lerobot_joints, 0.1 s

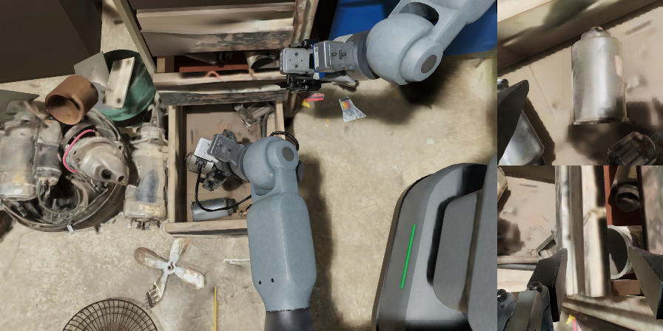R joints -108 -37 65 134 127 -24 58, 459 -245 478, 61 -15 -77, 31 -86 41, 46. L joints 7 -76 50 -83 -110 16 -68, 576 -74 280, 54 -11 -83, -5 -99 10, 99. Camera 393 156 1187, 9 -26 -96, -96 -30 -1
{"right_j1.pos": -107.9, "right_j2.pos": -37.3, "right_j3.pos": 64.7, "right_j4.pos": 133.6, "right_j5.pos": 127.3, "right_j6.pos": -24.2, "right_j7.pos": 58.1, "right_grip.pos": 45, "left_j1.pos": 6.9, "left_j2.pos": -75.7, "left_j3.pos": 49.8, "left_j4.pos": -83.1, "left_j5.pos": -110.2, "left_j6.pos": 16.4, "left_j7.pos": -67.6, "left_grip.pos": 98}

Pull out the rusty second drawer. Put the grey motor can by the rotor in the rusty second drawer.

{"right_j1.pos": -110.5, "right_j2.pos": -37.1, "right_j3.pos": 63.1, "right_j4.pos": 132.9, "right_j5.pos": 123.7, "right_j6.pos": -22.4, "right_j7.pos": 57.2, "right_grip.pos": 45, "left_j1.pos": 8.4, "left_j2.pos": -77.3, "left_j3.pos": 51.4, "left_j4.pos": -78.0, "left_j5.pos": -107.7, "left_j6.pos": 15.5, "left_j7.pos": -63.3, "left_grip.pos": 99}
